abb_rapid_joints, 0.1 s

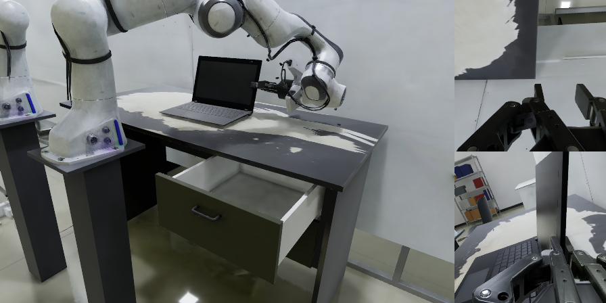R joints -43 71 6 -58 57 63 63, 582 -415 444, -1 100 -1, 94 0 -33, 7. L joints 2 -63 8 -161 5 127 5, 350 309 717, 49 0 -87, 1 100 1, 40. Camera -475 -1017 665, 76 52 -39, 57 -82 3
T_ROB_R: MoveAbsJ [-42.7,71.5,5.8,-57.5,57.2,63.1,62.7], vmax, fine, tool0;
T_ROB_R: g_MoveTo 6.6;
T_ROB_L: MoveAbsJ [2.0,-63.3,8.2,-161.2,5.1,127.3,5.2], vmax, fine, tool0;
T_ROB_L: g_MoveTo 40.3;

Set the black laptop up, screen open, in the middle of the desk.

T_ROB_R: MoveAbsJ [-42.9,72.9,5.9,-56.0,57.5,62.8,62.9], vmax, fine, tool0;
T_ROB_R: g_MoveTo 0.4;
T_ROB_L: g_MoveTo 40.6;
